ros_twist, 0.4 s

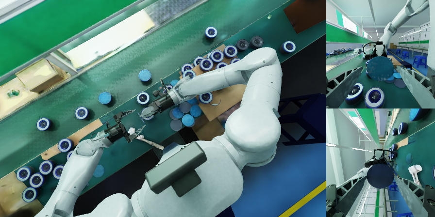R 251 21 166, 1 100 -1, 0 -1 -100, 65. L 251 41 166, -1 -100 0, -100 1 0, 82. Camera 123 -13 908, 14 -9 -99, -55 -84 -1

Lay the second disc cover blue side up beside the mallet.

right_twist: {linear: {x: 0.001, y: -0.001, z: -0.001}, angular: {x: 0.00, y: 0.00, z: 0.00}}
right_gripper: {position: 0.055}
left_twist: {linear: {x: -0.001, y: -0.008, z: 0.001}, angular: {x: 0.00, y: 0.00, z: 0.00}}
left_gripper: {position: 0.058}
